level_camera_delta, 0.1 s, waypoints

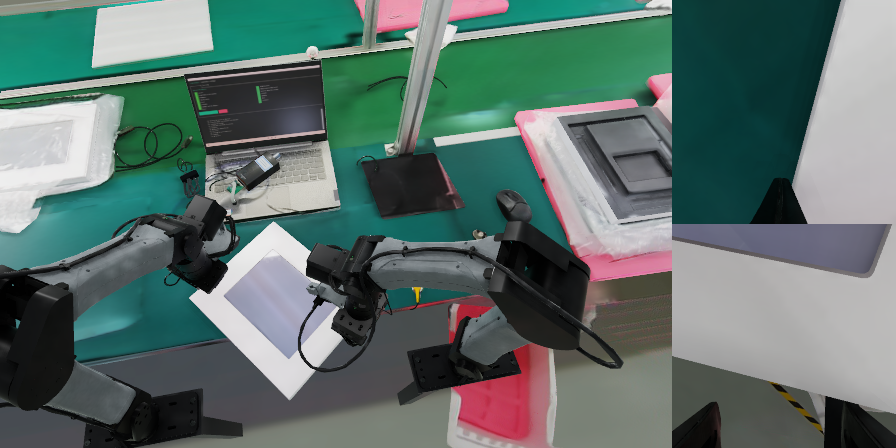R 44 781 195, -3 97 -22, 52 21 83, 59. L -281 784 307, -12 99 12, 86 16 -49, 0. Camera 817, 0 87 49, 100 0 0

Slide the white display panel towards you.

R503501514505496499502 L504502488498496497500
